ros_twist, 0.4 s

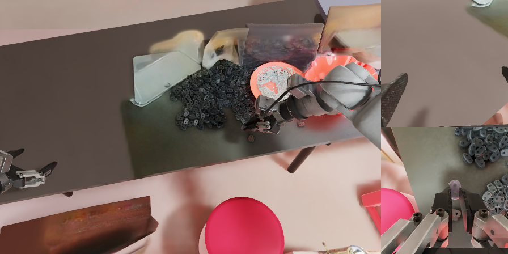R 546 -123 81, 10 56 -82, 98 -18 0, 13. L 438 437 122, 72 -27 -64, -35 -94 0, 99. Camera 159 3 855, 45 4 -89, 2 -100 -4

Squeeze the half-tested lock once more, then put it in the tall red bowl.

right_twist: {linear: {x: 0.106, y: -0.253, z: 0.039}, angular: {x: 0.00, y: 0.01, z: -0.95}}
right_gripper: {position: 0.007}
left_twist: {linear: {x: 0.000, y: 0.000, z: 0.000}, angular: {x: 0.00, y: 0.00, z: 0.00}}
left_gripper: {position: 0.100}
